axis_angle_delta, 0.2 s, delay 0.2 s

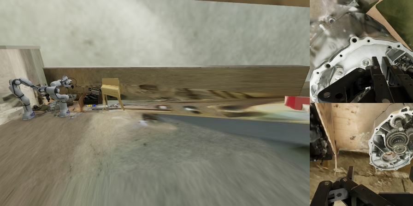R 352 -363 418, 51 -1 -86, 1 100 -1, 88. L 302 82 187, 1 4 -100, 69 72 3, 11. Camera -2819 -1555 1229, 92 -17 -36, -19 -98 0

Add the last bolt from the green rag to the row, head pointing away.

left position: 11.5 7.2 -1.3; rotation: 0.11 0.08 -0.99 25.2; gripper: 1.2
